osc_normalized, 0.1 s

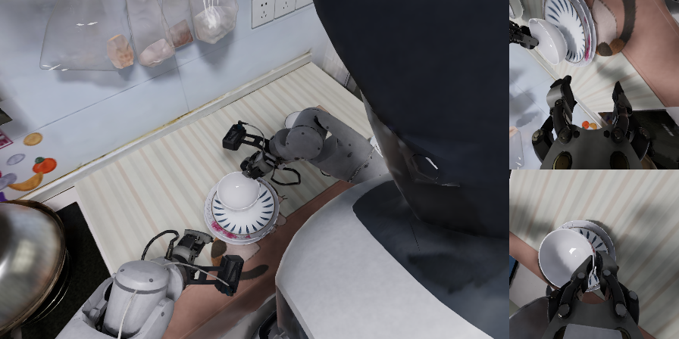R 411 -39 112, 40 44 -81, 54 -82 -17, 5. L 286 180 147, 35 -46 -82, -50 65 -57, 69. Camera 44 193 815, 44 -31 -84, -58 -81 0

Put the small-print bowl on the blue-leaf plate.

[-0.014, 0.014, -0.013, 0.009, 0.006, 0.004, 1.00, 0.000, 0.000, 0.000, 0.000, 0.000, 0.000, -0.16]
